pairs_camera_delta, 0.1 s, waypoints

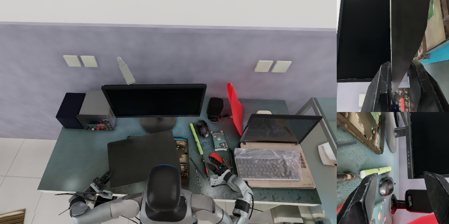R 208 251 1011, -65 -49 58, 1 -76 -64, 50. L -284 304 1000, 66 -62 41, 0 55 83, 15. Camera 1087, -1 -56 -83

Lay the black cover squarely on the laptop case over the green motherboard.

R: position x=+0 y=+0 z=+0 rotation rx=+0.0 ry=-0.3 rz=+0.1 grip=+1 | L: position x=+14 y=-18 z=+18 rotation rx=-1.1 ry=+3.3 rz=+4.8 grip=-15
